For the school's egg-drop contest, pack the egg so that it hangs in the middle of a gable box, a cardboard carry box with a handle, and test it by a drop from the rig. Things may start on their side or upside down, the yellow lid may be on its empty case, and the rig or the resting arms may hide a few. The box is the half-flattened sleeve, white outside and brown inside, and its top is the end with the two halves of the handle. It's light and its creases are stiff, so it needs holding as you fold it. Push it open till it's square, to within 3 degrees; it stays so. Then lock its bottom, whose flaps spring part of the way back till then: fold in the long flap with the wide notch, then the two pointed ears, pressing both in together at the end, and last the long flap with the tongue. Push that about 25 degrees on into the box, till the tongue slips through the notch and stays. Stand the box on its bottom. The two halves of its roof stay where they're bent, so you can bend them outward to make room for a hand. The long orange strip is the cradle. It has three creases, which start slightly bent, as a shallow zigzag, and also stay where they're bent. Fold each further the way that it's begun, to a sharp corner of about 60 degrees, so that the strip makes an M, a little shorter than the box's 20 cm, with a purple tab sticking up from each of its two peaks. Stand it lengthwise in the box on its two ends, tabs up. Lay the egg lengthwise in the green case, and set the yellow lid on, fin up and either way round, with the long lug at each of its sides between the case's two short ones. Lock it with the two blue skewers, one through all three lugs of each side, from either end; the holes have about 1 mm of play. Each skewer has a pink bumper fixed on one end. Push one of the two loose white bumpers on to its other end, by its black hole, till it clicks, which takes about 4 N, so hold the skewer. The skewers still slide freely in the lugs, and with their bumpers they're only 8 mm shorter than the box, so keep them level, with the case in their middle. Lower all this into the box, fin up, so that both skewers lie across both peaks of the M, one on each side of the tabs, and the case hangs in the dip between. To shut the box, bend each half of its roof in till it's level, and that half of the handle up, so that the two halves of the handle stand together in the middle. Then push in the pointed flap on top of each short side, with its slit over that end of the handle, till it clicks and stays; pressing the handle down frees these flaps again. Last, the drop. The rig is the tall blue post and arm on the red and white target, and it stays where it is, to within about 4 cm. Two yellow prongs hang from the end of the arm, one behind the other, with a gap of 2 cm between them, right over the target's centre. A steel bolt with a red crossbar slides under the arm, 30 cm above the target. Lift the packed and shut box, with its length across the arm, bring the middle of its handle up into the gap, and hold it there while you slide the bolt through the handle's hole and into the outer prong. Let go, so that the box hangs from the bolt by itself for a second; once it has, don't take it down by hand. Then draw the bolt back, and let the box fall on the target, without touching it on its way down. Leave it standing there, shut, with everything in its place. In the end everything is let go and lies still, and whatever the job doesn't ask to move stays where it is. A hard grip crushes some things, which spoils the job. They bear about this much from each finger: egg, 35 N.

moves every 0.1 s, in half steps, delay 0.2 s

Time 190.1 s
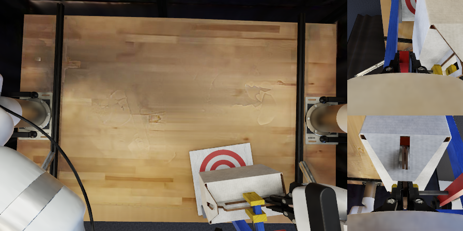C588 R560637200439579492513500401005e699599242 L540639176561579508487500599017e420592242

hold
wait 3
L499500512
L498500526
L496500532
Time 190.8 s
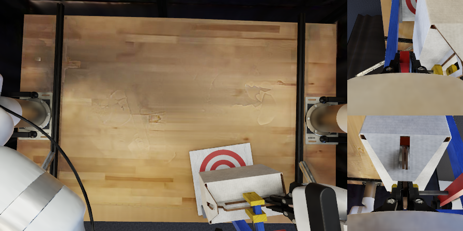C588 R560637200439579492513500401005e699599242 L540640176561579507488500599016e420592242

L494502532
L496502528
L496502526
L497502514
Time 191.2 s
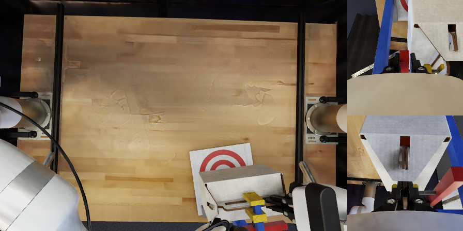C588 R560637200439579492513500401005e699599242 L539639182561579507488500599016e417589245

L498502504
hold
hold
R500500500500500500518
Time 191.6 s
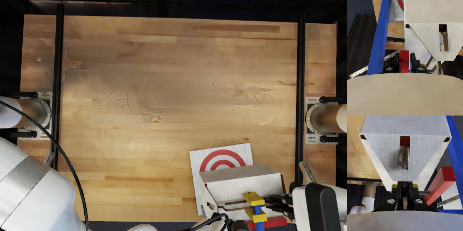C588 R560637200439579492513500401005e699599242 L539639184561579507488500599016e416588247

R500500500500500500518
R500500502500500500514
hold
hold
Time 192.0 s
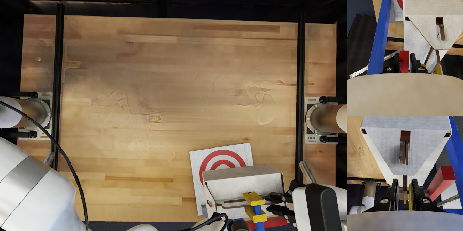C588 R560637200439579492513500401020e699599242 L539639184561579507488500599016e416588247

hold
hold
R514482501
R528464502
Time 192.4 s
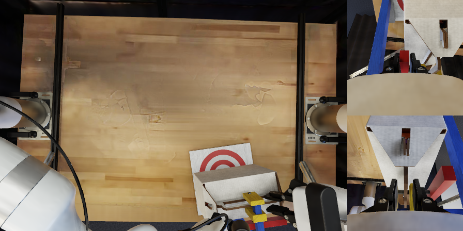C588 R560637200439579492513500401022e700600242 L539639184561579507488500599016e416588247

R538438502
R546428503
R548416503
R550410503
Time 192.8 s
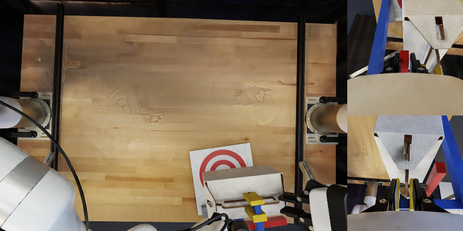C588 R567629202440580493512501401022e703603245 L539639184561579507488500599016e416588247

R538428500
R524448499
R510478499
R502490498
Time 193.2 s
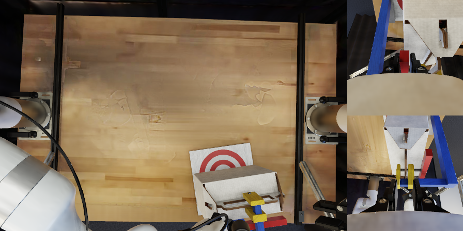C588 R576615203439579493513501401022e705607247 L539639184561579507488500599016e416588247

hold
hold
hold
hold
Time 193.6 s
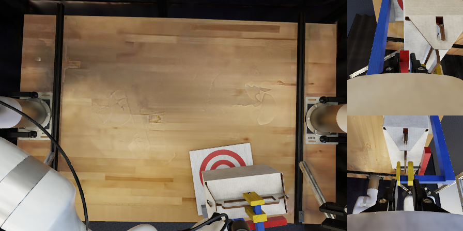C588 R577613202439579492513500401022e706607247 L539639184561579507488500599016e416588247

hold
hold
hold
hold
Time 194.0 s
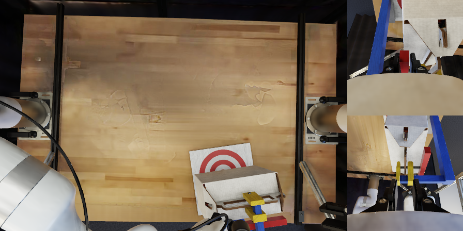C588 R577613202439579492513500401022e706607247 L539639184561579507488500599016e416588247

hold
hold
hold
hold
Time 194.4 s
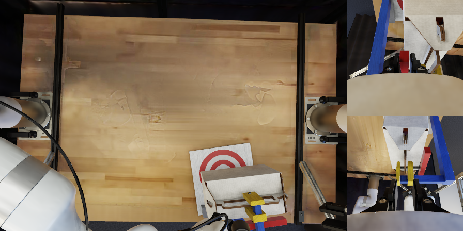C588 R577613202439579492513500401022e706607247 L539639184561579507488500599016e416588247

hold
hold
hold
hold
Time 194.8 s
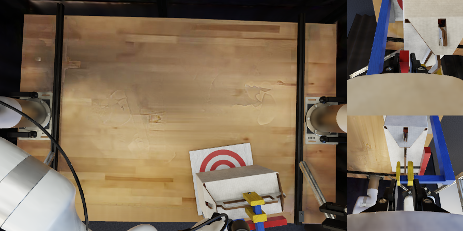C588 R577613202439579492513500401022e706607247 L539639184561579507488500599016e416588247

hold
hold
hold
hold
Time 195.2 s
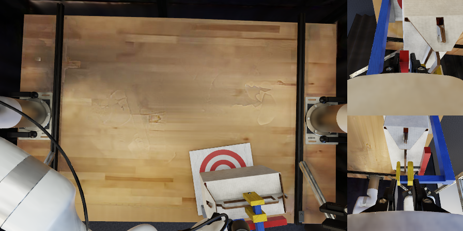C588 R577613202439579492513500401022e706607247 L539639184561579507488500599016e416588247

hold
hold
hold
hold
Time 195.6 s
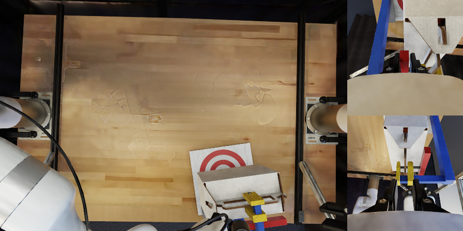C588 R577613202439579492513500401022e706607247 L539639184561579507488500599016e416588247

hold
hold
hold
hold
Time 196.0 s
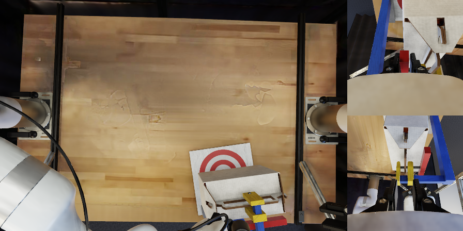C588 R577613202439579492513500401022e706607247 L539639184561579507488500599016e416588247

hold
hold
hold
hold
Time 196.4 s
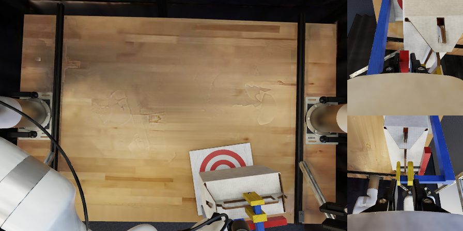C588 R577613202439579492513500401022e706607247 L539639184561579507488500599016e416588246

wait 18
L500502500
L502502498
L502502496
L502502494
L502500492
L502500492
L502500492
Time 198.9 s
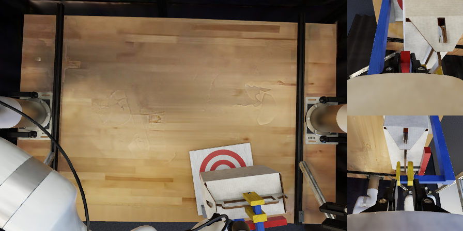C588 R577613202439579492513500401022e706607247 L539640184561579508488500599016e416588246

L500498492
L499498490
L501500488
L503500482
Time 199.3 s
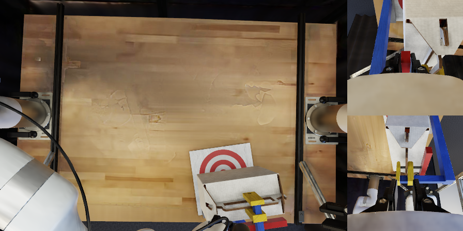C588 R577613202439579492513500401022e706607247 L539640183561579508488500599016e417589245

L503500478
L503500476
L503500476
L503498478
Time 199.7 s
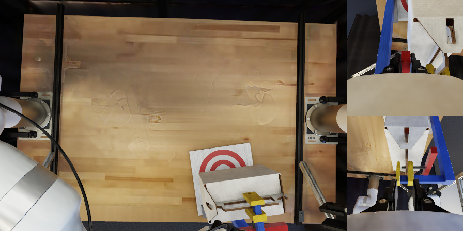C588 R577613202439579492513500401022e706607247 L539640180561579508487500599016e418590244

L503498478
L501500486
L500500494
hold
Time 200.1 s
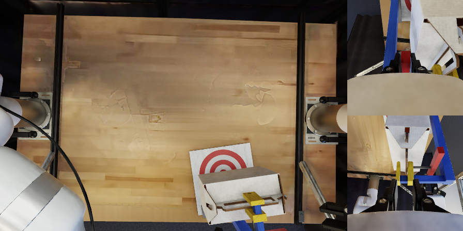C588 R577613202439579492513500401022e706607247 L540640176561579508488500599016e420592242

hold
hold
hold
L500498498500500500518
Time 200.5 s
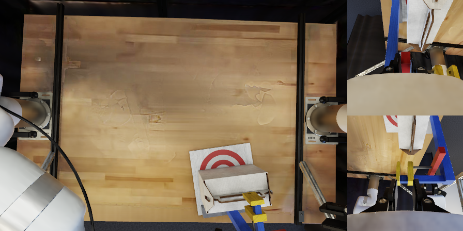C588 R577613202439579492513500401022e706607247 L540640175561579508488500599016e420592241

L500498498500500500518
L500500498500500500512
hold
hold
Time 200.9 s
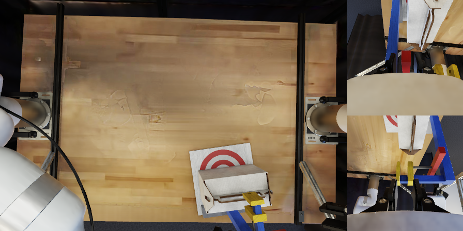C588 R577613202439579492513500401022e706607247 L540639175561579508488500599032e420592241

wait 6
L490480501
L478462499
L464432494
L452418495
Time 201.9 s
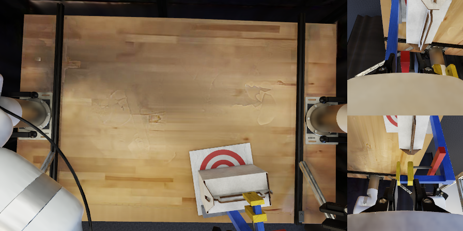C588 R577613202439579492513500401022e706607247 L538637175561579508487500599033e419591241

L449414493
L453420493
L466442494
L478458493
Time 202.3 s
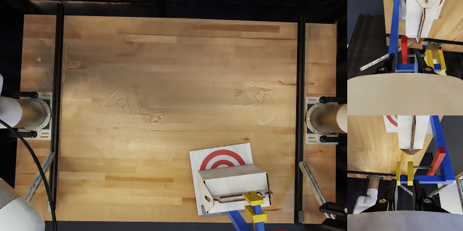C588 R577613202439579492513500401022e706607247 L529622175560579508487499599033e412586242

L490482497
L496494498
L498500500
hold
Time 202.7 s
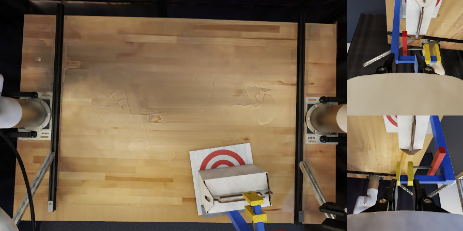C588 R577613202439579492513500401022e706607247 L525615174561579508488500599033e409585242

hold
hold
hold
hold
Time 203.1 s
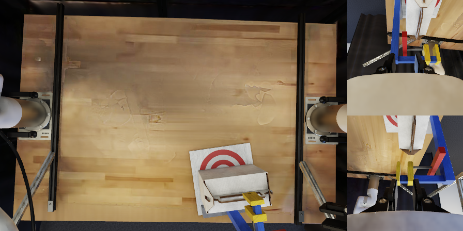C588 R577613202439579492513500401022e706607247 L524615174561579508488500599033e409585242

hold
hold
hold
hold
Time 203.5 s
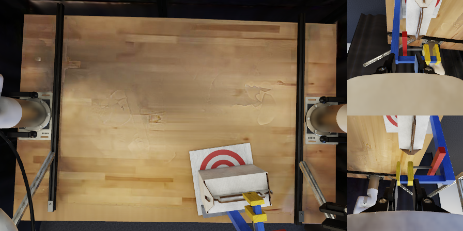C588 R577613202439579492513500401022e706607247 L524615174561579508488500599033e409585242

hold
hold
hold
hold
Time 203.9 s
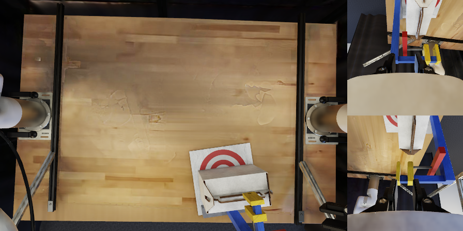C588 R577613202439579492513500401022e706607247 L524615174561579508488500599033e409585242

done
